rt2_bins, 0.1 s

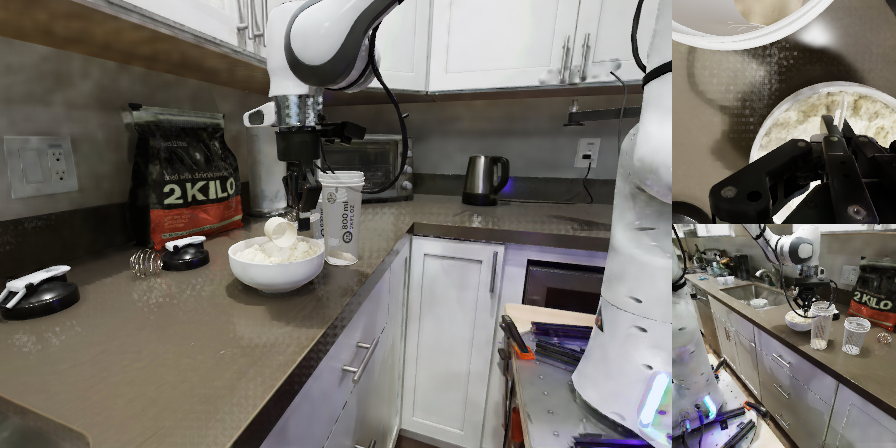R 509 -10 102, -2 -5 -100, -75 66 -2, 4. Camera 228 535 245, 36 -90 -23, -93 -37 0

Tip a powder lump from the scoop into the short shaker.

0 128 128 128 128 128 128 255
